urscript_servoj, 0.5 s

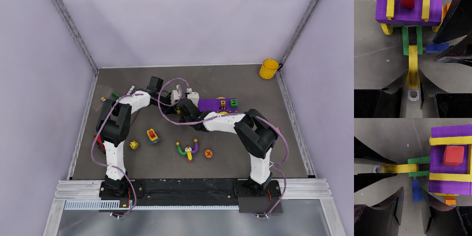R joints 47 110 65 1 24 39, 363 12 51, 74 21 -64, 7 -97 -24, 26. L joints -21 118 79 -23 44 53, 397 56 40, 7 -77 -64, -100 -9 0, 13. Camera -162 12 954, 49 4 -87, 0 -100 -4
servoj([0.8246, 1.9144, 1.1420, 0.0128, 0.4211, 0.6796]) # right
rq_move(180) # right
servoj([-0.3600, 2.0522, 1.3833, -0.4037, 0.7644, 0.9243]) # left
rq_move(217) # left

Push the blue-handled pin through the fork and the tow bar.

servoj([0.8708, 1.9060, 0.9267, 0.4586, 0.5817, 0.6043]) # right
servoj([-0.3592, 2.0522, 1.3830, -0.4028, 0.7673, 0.9203]) # left
rq_move(255) # left
